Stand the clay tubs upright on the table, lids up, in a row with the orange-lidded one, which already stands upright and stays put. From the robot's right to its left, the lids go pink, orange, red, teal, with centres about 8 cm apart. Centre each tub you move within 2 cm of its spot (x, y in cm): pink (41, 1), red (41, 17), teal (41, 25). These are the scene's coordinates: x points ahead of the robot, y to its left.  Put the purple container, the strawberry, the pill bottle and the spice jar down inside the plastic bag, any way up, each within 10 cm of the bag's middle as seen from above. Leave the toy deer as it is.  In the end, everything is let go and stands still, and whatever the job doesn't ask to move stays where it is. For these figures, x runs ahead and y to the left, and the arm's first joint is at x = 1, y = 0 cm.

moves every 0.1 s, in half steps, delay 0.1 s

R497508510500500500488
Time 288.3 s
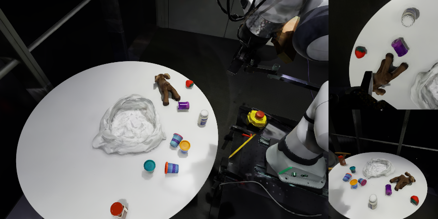C553 R558606376494596528450521416088e672549306

R494516522500500500488
R488536549498502500491
R482554575498506500500
R477576604494512498500
R472590624492516495500
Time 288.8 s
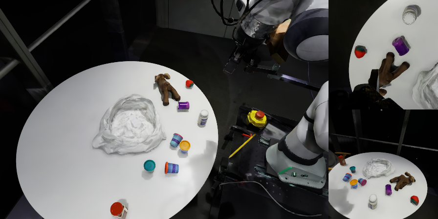C553 R556611381493596527448520417076e668546308

R469598634488520495500
R466602640488522495500
R462598641488524495500
R460592643488526495500
R458590645488526495500
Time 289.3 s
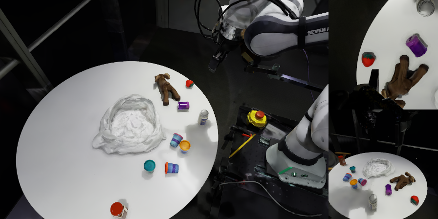C553 R552629402496598520438514423076e648534319

R456592645486528495500
R454594645486528497500
R450596642486530499500
R448598642486530501500
R448598642486530501500
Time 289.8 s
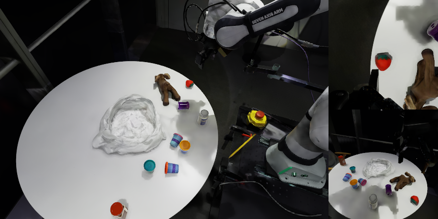C553 R547646425501599513427509433076e623531339

R450604640486528501500
R452610638486526503500
R458626621486526503500
R463640601486524503500
R472642572490518503500
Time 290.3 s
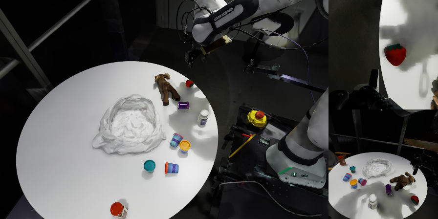C553 R541666446501600504415503447076e601539359

R476640548492514503500
R480618528496508504500
R480596518498504504500
R481566514
R483542513
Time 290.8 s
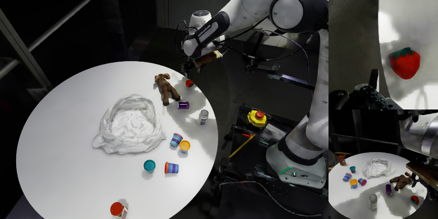C553 R540690452502600500411502454076e589552372

R485520513
R487506511
R489498511
R489496509
R489496507
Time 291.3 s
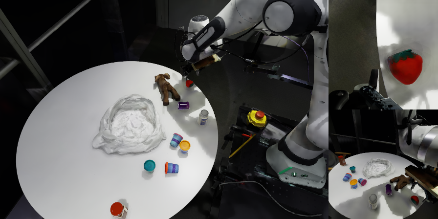C553 R539695452502600500411502454076e587555375

R489498507
R492498505
R496500506
R498502502
hold
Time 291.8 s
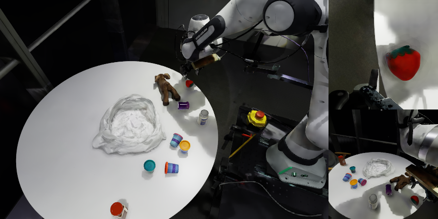C553 R538694453500600500411500454076e587555375

hold
hold
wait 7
R497508508
R497516516
R496542518
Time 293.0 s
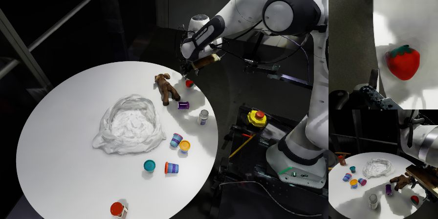C553 R538695453500600500411500454076e587556376

R496564518
R497576514
R497580510
R495568508
R495554508
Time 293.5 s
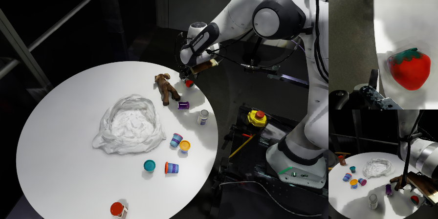C553 R538705455500600499411500454076e584562380

R496532506
R496516506
R496506506
R498500504
R498500502
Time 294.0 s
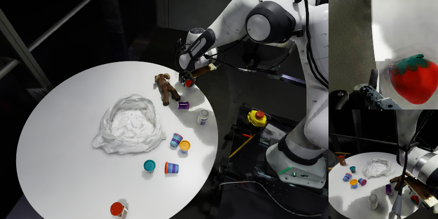C553 R537711456500600499411500454076e582566383

hold
R500502500500500500460
R500504500500500500460
R500502500500500500460
R500502502500500500460
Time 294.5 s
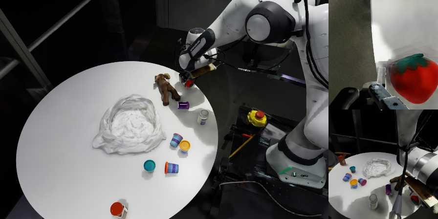C553 R537712456500600499411500454057e582566383

R500500502500500500460
R500502500500500500460
R500502500500500500460
R500502498500500500460
R500486498
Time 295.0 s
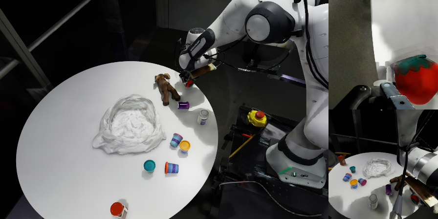C553 R537712456500600499411500454046e582566383

R500472498
R500436498
R500400496
R492358481
R485328465
R461330435
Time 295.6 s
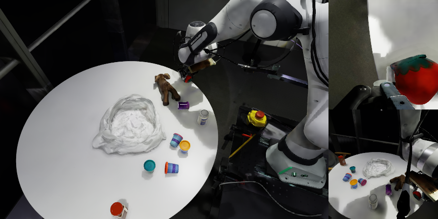C553 R534701458497600500411498454046e584562380

R443346409499500494490
R424384383501500492490
R413418370501502490490
R407452368501502490490
R405472370501504490490
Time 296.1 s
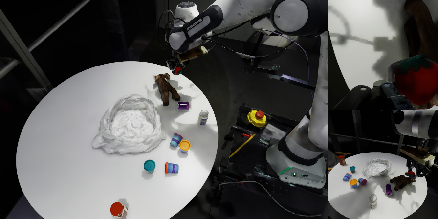C553 R515677444495600499412496453046e586551368

R402488377501504490490
R397494383501504490490
R393500391503504490490
R386510398503504490490
R386524404505504490490
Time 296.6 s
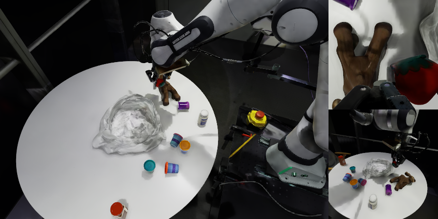C553 R492675419496600498412495453046e580551360

R383534408505504490490
R391544417505504490490
R396550423505504490490
R409560436505504490490
R418568447507502491490
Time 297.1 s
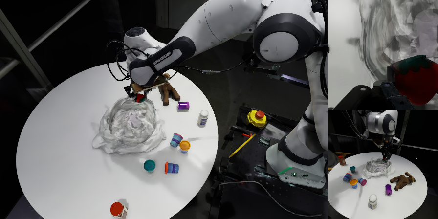C553 R470682399496600497412495453046e569560356

R435578460507502491490
R448584472507502491490
R465584485507504493490
R476582496507504493490
R486574505508504495490
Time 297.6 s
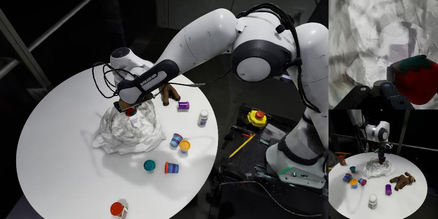C553 R459696390498600496412496453046e559572355

R489566509508502497490
R491554509508502497490
R493544509508502497490
R495530508508502497490
R495522508508502499490
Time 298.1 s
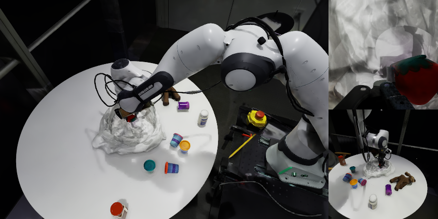C553 R458708390499600496412497453046e555581356

R497510508508502499490
R497504508508502499490
R499500506508502497490
R499498506508502497490
R499500506506502497490
R501500506506502497490
R502500504506502497490
R504500504506502497490
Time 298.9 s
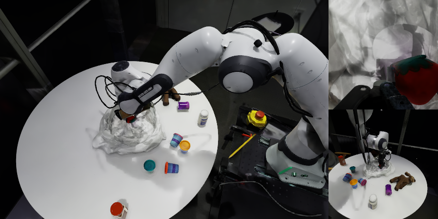C553 R457710390498600497412497453045e554582356

R504500504506502497490
R504500504506502497490
R504500504506502497490
R504500504506502497490
R502500504506500497490
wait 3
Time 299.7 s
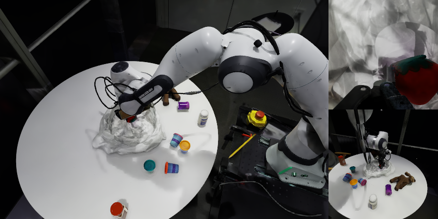C553 R458710391499600499411499454045e554583356

hold
hold
hold
hold
hold
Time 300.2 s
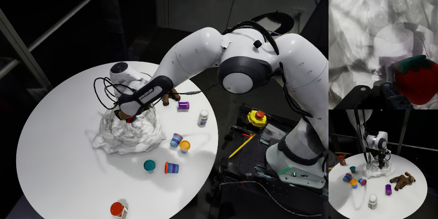C553 R457710390499600499411499454045e554583356

R504500502
R504500502
R504498502500500498522
R502496502500500500522
R500496500500500500522
R500496500500500500515
R502484500500500500505
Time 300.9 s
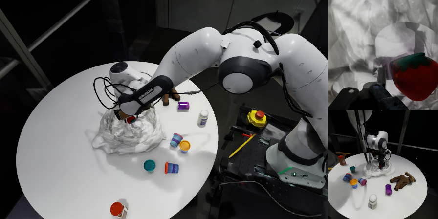C553 R458710391500600499411500454065e554583356

R502472498
R519444490
R538418479
R578404458500488498500
R615400439500478498500
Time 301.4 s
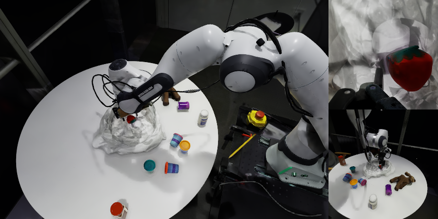C553 R457705390499600500412499453068e556579355

R651408422500464498517
R670418412498454500517
R683432403498448502514
R689438399498446504500
R691446398498444504500
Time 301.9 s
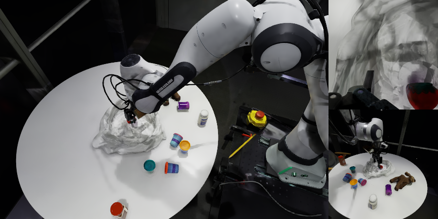C553 R477692380502600501423502436085e568558350

R693450398498442504500
R682462407498448506500
R670474416499454506500
R636500437499468508500
R604522455499478508500
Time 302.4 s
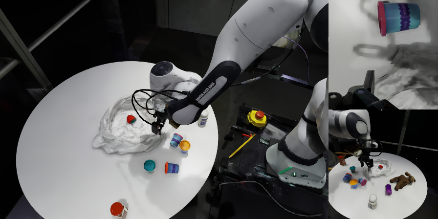C553 R504688363503600500445502417085e584543344

R566530473499486508500
R539530487499490506500
R521516494499494506500
R510508497499494506500
R508502499499494506500
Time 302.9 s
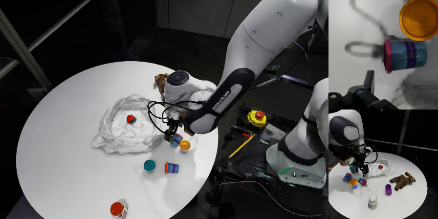C553 R514693359503600500449501414085e588541343

R508500499499494506500
R508500499499494506500
R508500499499494506500
R508500497499494506500
R508500497499494506500
R508500497499494506500
R508500497499494506500
R508500497499496506500
R508498497500496504500
R508496497
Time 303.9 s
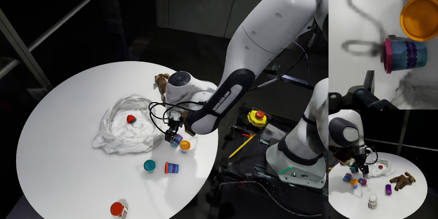C553 R514694359502600499450500413085e587541344

R504494498
R504494498
R504494498
R502506500
R502518500
R500544502
R499568506
R499580506
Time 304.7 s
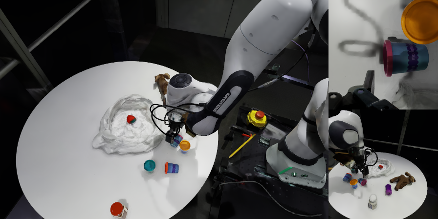C553 R514696359501600499451500413085e585542344

R497584508
R491572509
R487558509
R485538509
R487522507
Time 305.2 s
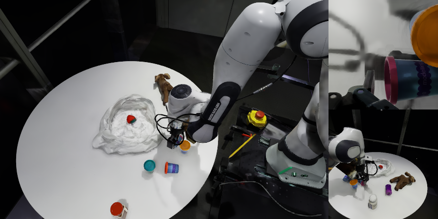C553 R516709359501600499452499412085e577549348

R487510507
R489504507
R489502507
R491502507
R492504505504502502460
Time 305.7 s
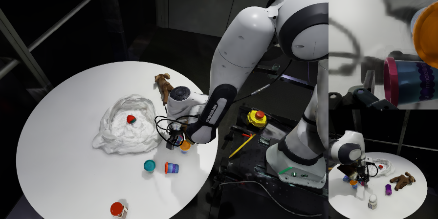C553 R515711359501600498452499412085e575551348

R494506505504502502460
R494504505502504502460
R496504504502504500460
R496502504502504500460
R496502504502504500460
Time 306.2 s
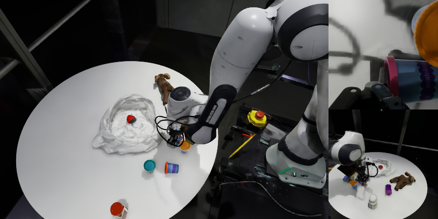C553 R515712359500600499453499412059e574551348

R496502504502504500460
R496502504502504500460
R496502504
R496502504
R496502504
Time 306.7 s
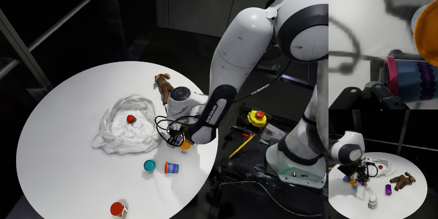C553 R515712359500600499451499413059e574551348

R496502502
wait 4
R500488500
R500476500
R503446512500488500490
R506416525500478500490
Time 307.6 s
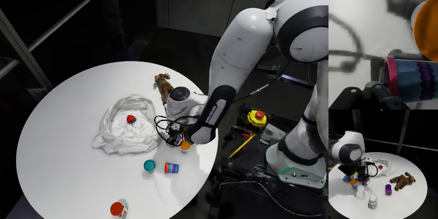C553 R514712360500600500451500413059e575551348

R514412551500466500490
R524414572498458498490
R532450577498458498490
R534484571498458496490
R531514543498470496490
